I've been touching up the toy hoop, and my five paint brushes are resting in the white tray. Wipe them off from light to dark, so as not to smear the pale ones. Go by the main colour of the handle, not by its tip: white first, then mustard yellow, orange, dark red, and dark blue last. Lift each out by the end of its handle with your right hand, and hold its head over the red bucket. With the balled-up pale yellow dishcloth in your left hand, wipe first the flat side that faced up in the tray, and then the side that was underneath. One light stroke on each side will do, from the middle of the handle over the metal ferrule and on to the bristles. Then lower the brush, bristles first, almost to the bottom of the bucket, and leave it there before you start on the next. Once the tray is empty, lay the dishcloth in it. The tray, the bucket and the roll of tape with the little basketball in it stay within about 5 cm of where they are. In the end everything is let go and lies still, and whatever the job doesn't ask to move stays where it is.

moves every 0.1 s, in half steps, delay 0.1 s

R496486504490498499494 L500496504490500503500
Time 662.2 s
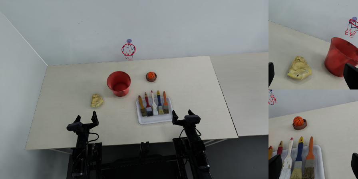C562 R565725329487535593598521506100 L419718322492521597595471514100

R492470507480498499494 L499492510478502505500
R480446525464496496487 L500490528459504509500
R471432540452492493490 L499490542447506511500
R456436569442490490483 L500500560437512514500
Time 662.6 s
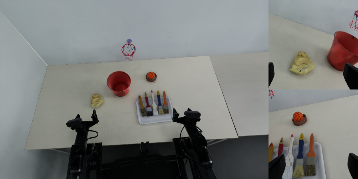C562 R564721330487544589598521504090 L419718324492532594595474517100

R444448591437490490487 L502510570433516514500
R433476608435490488482 L503526580429518514500
R427500616437490486488 L503536584427518509500
R423532611441490486485 L503552586427518509500
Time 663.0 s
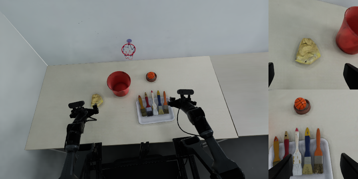C562 R554711347486576564599515503065 L419719337494568573598490517100

R421552607443492486490 L503564586427522509500
R422574595447492487486 L505582584425524507500
R425586585449492487490 L505596582426524505500
R427600572453492485488 L506600570434524504500
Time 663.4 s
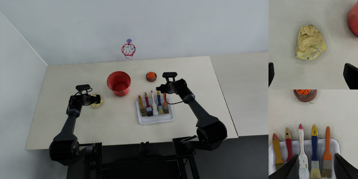C562 R541720367491593536600508504047 L419731353497593537600499509100

R432610560455492485492 L506602557440522500500
R441606542461494488491 L506588536452518499500
R450598529467494488494 L507572522464514498500
R463576518475496490494 L505540508478510499500
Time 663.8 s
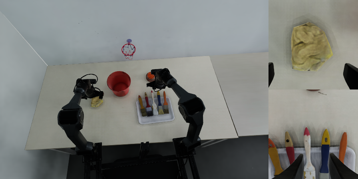C562 R531739378498599512600501506034 L419747364499600507600501498100

R471560510480496493500 L506518502490506499500
R484534503486498495500 L506504496496504500500
R490516499492500498500 L506500498
R494502498 L506500498
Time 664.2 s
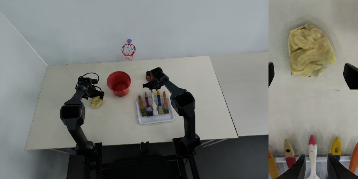C562 R527748380502600503600498508030 L419751365500600501600500496100

R496498496 L506500498
R496500496 L504500498
R496500496
R496500498
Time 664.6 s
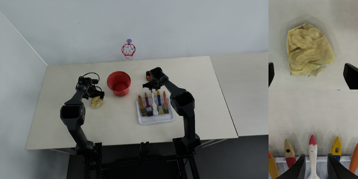C562 R527749380502600502600498508030 L420751364500600501600500495100

hold
hold
hold
hold
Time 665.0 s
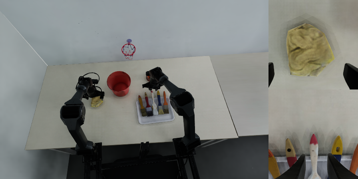C562 R526749380502600501600498508030 L420751364500600500600500495100

hold
L504516498
L506532496500502500500
R496520500 L506546496
R494540502 L504552498
R494558504 L500554500
R496566504 L500552500
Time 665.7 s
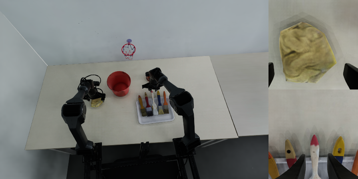C562 R526752380502600500600498508030 L421758363500600499600500494100

R498564502 L500550500
R500558502 L500548500
R500538502502498500495 L500534500
R500520502502498500495 L500518500
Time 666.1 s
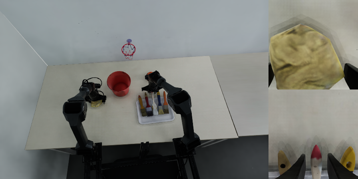C562 R525761380503600500600497508029 L420765363500600499600500493100

R500510500502498500495 L502508500
R502506500502500500495 L502504500
R502506500 L502504498
R502506500 L500504498
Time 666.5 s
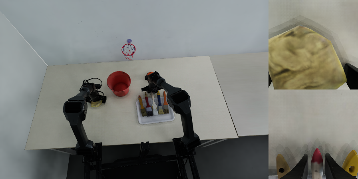C562 R525762380502600500600498508023 L421766363500600499600500493100

hold
hold
hold
R502498500500500500495
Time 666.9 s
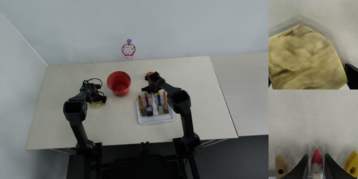C562 R525763380502600500600498508022 L421767363500600500600500493100

R500498500500500500495
R500500500500500500495
R500498500500500500495
R500498500500500500495
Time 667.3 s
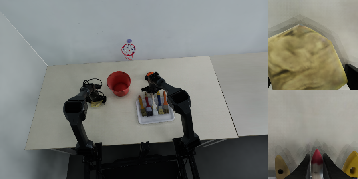C562 R525763380502600500600498508015 L421767363500600500600500493100

R500498500500500500495
R500500500500500500495
R500498500500500500495
R500498500500500500509
